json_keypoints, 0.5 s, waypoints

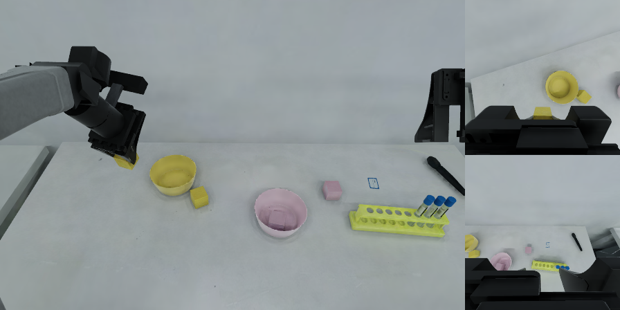R 338 -298 283, 74 0 -67, 0 -100 0, 73. L 438 282 139, 48 -15 -86, -33 -95 -2, 31. Camera -18 55 586, 72 -2 -69, -1 -100 1
{"right": {"points": [249.0, -297.7, 363.0, 338.4, -251.0, 282.9, 338.4, -344.5, 283.0]}, "left": {"points": [379.9, 299.8, 242.4, 429.6, 258.1, 138.4, 446.1, 305.8, 139.4]}}

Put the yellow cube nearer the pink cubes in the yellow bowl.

{"right": {"points": [249.0, -297.7, 362.9, 338.3, -251.0, 282.6, 338.4, -344.5, 282.8]}, "left": {"points": [416.6, 203.1, 228.4, 474.6, 188.1, 124.0, 474.9, 208.1, 123.2]}}
